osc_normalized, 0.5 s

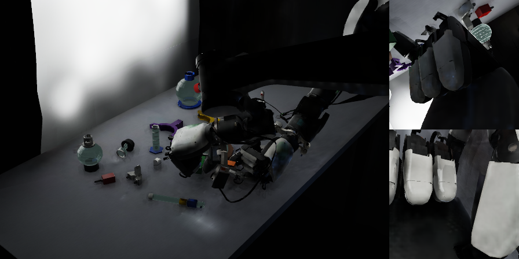R 344 99 24, 60 25 -76, 44 -90 5, 17, tips 44 95 67, 45 51 72, 27 74 5, 40 74 -9, 51 73 -27. L 406 160 25, 42 -62 -67, 82 58 -2, 20, tips 36 -95 68, 35 -49 70, 12 -75 5, 24 -76 -10, 38 -77 -26. Camera -248 942 737, 56 -66 -51, -76 -65 0

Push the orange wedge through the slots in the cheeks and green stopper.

[0.001, -0.002, -0.006, -0.001, -0.004, 0.023, 1.00, 0.000, 0.000, 0.000, 0.000, 0.000, 0.000, 0.000, 0.000, 0.000, 0.000, 0.000, 0.000, 0.000, 0.000, 0.000, 0.002, 0.002, 0.001, 0.000, 0.000, 0.000, 1.00, 0.000, 0.000, 0.000, 0.000, 0.000, 0.000, 0.000, 0.000, 0.000, 0.000, 0.000, 0.000, 0.000, 0.000, 0.000]
